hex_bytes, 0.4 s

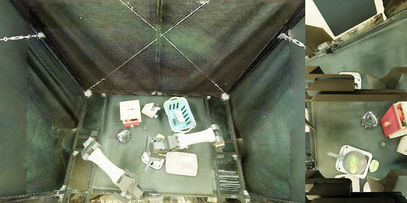R 60 1095 173, -35 93 6, 12 -2 99, 74. L -104 1116 20, 3 100 -2, -88 3 47, 74. Camera 1235, 0 90 43, 100 0 0

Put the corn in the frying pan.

7FA8038147F07EF7F9000800800800800800800000
